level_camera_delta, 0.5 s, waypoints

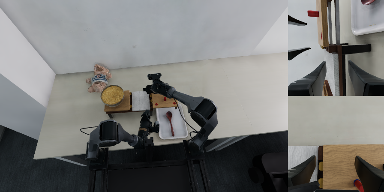R 59 815 542, 3 87 50, 100 -4 2, 75. L 2 883 397, 18 31 93, 2 95 -32, 40. Camera 1000, -2 86 52, 100 3 0

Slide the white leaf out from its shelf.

R424506517502500503487 L502500504500501500501
